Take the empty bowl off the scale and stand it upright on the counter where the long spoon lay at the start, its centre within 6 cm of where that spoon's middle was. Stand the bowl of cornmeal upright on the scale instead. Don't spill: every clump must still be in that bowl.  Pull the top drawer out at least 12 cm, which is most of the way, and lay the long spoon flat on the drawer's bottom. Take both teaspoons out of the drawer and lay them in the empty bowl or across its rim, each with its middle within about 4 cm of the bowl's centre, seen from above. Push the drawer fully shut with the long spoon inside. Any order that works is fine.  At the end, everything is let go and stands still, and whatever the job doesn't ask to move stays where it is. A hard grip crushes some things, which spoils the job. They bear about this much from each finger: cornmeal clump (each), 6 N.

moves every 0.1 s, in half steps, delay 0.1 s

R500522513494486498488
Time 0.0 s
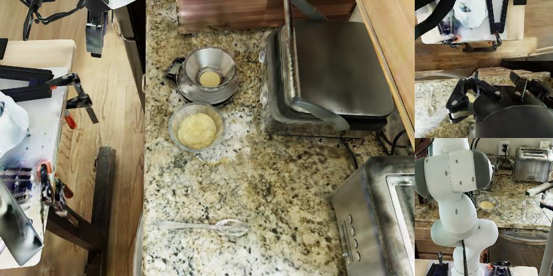C562 R443642382475597501498498600086e352532356

R499544527487474495488
R499570544479462492478
R500576547478456490488
R502578548476454489476
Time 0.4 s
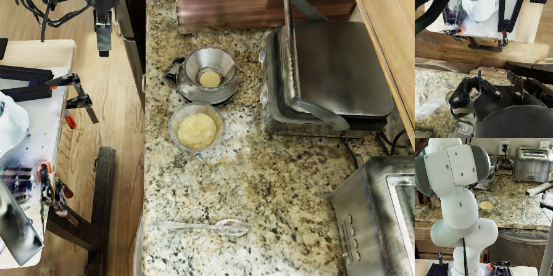C562 R443654389481597484473511596064e358532359

R503578546476454489486
R504580548476456491476
R504578548476456491485
R506578549476454489476
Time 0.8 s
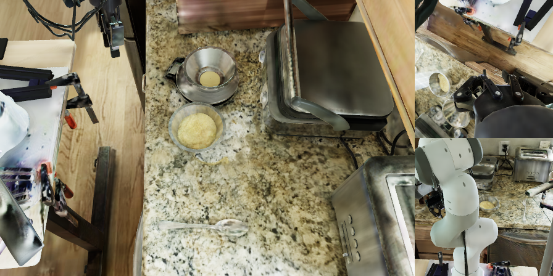C562 R442670399497593463443529577042e374532366

R506576549476454489483
R507580545478454490488
R509580546478456490495
R512582538476456489500
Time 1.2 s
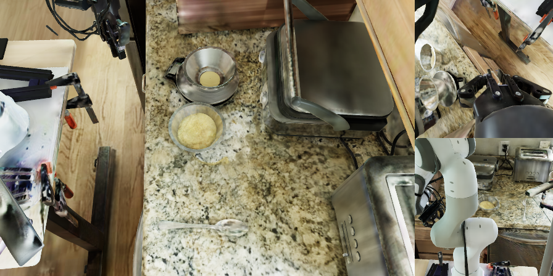C562 R443689410521584450421545542026e398540377

R510582538477454487500
R513586535477454487500
R513586528478454490500
R515576524480460491500
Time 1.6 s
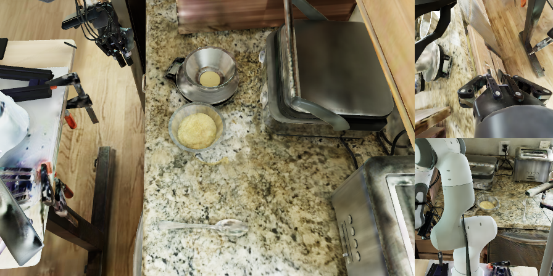C562 R444705416542574447416554509026e413551388

R514562520484468490500
R509530510493484495500
R505508504
R506492500
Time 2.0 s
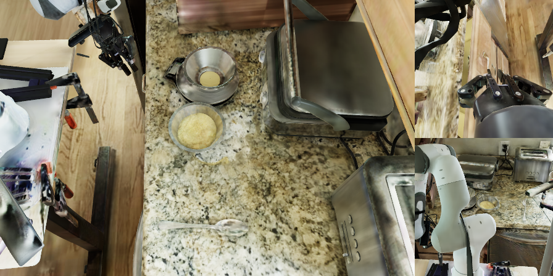C562 R445713418552569449418557494026e419561397

hold
R496502499
hold
hold
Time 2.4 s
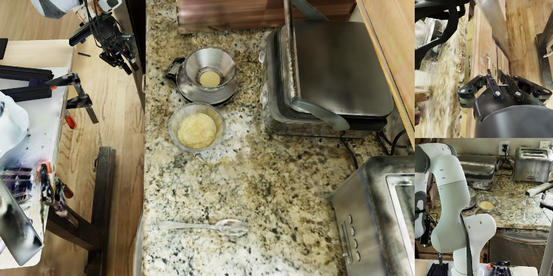C562 R445713418552569449418557494026e419561397

hold
R512518485
R525534473
R529542472
R526534480
R516518491
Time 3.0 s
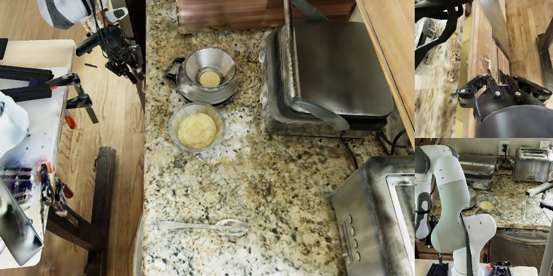C562 R451720412551569449418557494026e423565397

R508510495
R505504498
R507502498
R508500501501498498486
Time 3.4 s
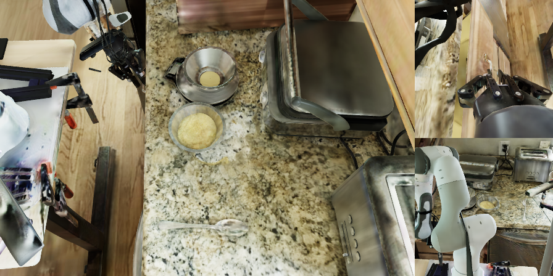C562 R451721412552569449418557494026e424566397

R508498501500498500486
R494498500500500500477
R475500497500500500487
R444500495500500500488
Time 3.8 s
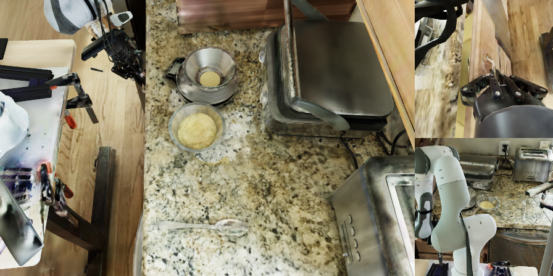C562 R452720412553568449419558493008e423565397

R417502493501500503492
R407502492501500503491
R414502492499500502491
R438502495
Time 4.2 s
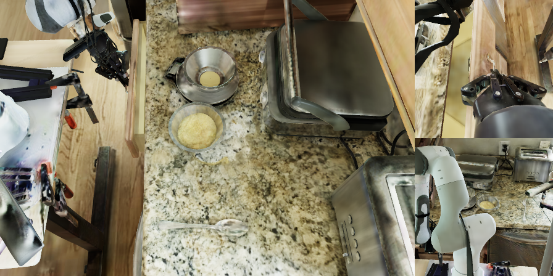C562 R435720411553568450419558493008e420564400

R457502495
R477502498
R487502500
R480482514501500503514
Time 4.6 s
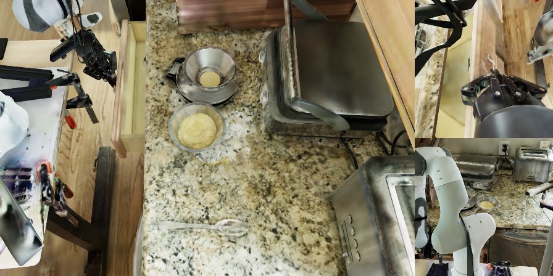C562 R431720410553568449419558493008e417563401

R471462528502500505513
R474430542517494523513
R493416536529490538505
R511422523533490548516
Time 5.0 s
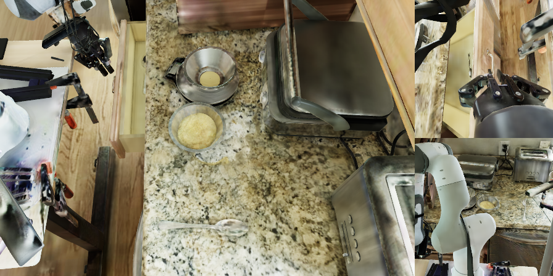C562 R427707419540584463409542497021e410551390

R511432528530490545516
R518458549530488545532
R537472552530488545522
R545492546527490542513
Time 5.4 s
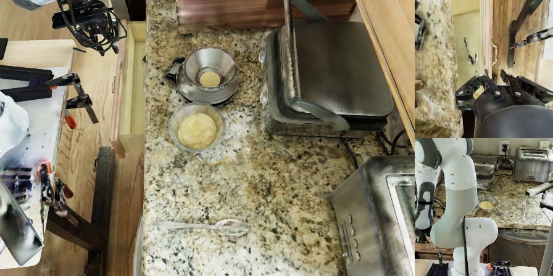C562 R432699427516597484401515496050e406541375

R540498547525490537500
R517500530512494519500
R505498508502498505500
R492498499
